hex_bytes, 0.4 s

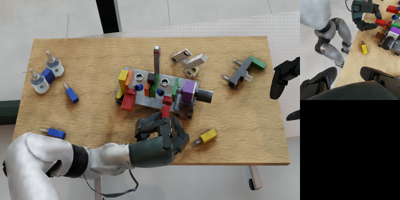R 225 555 275, -59 74 -33, -35 13 93, 41, tips -28 53 125, -26 100 122, -53 37 50. L 16 647 294, 24 19 95, 96 9 -26, 24, tips 18 65 119, 20 96 116, 49 35 46. Camera 803, -3 89 46, 100 3 0

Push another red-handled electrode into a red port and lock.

8008008008008008008778008008008008008008008008008077E980880D7EE7E6FFF7ED8427ED7ED7C07EC800800800
